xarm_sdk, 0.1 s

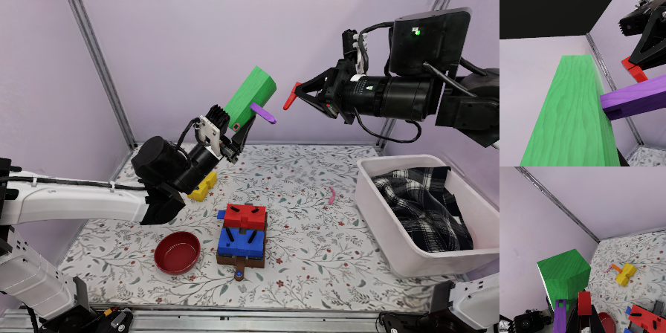R 250 -81 474, 66 72 -21, 43 -59 -68, 9. L 271 33 417, 58 -64 50, -49 -76 -41, 44. Camera -172 9 649, 77 2 -64, 2 -100 -1
right.set_servo_cartesian([249.6, -80.5, 474.2, -107.3, -44.6, -30.0])
right.set_gripper_position(81)
left.set_servo_cartesian([270.5, 32.8, 417.3, -39.8, -49.9, 179.6])
left.set_gripper_position(395)

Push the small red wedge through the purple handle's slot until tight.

right.set_servo_cartesian([245.2, -73.1, 507.8, -96.4, -42.6, -39.5])
right.set_gripper_position(0)
left.set_servo_cartesian([270.3, 32.3, 416.2, -40.3, -50.0, 179.9])
left.set_gripper_position(0)
